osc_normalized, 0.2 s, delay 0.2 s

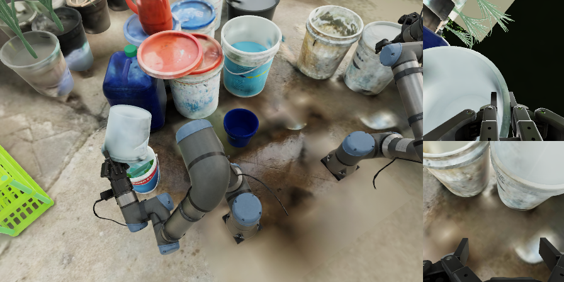R 240 -590 436, 37 -30 -88, -65 -76 -2, 87. L 434 688 343, 89 -5 45, -31 67 68, 15. Camera -205 583 1249, 46 -26 -85, -50 -87 0

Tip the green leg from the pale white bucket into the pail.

[0.000, 0.000, 0.000, 0.000, 0.000, 0.000, -0.99, -0.013, 0.016, -0.016, -0.044, -0.026, 0.002, 1.00]
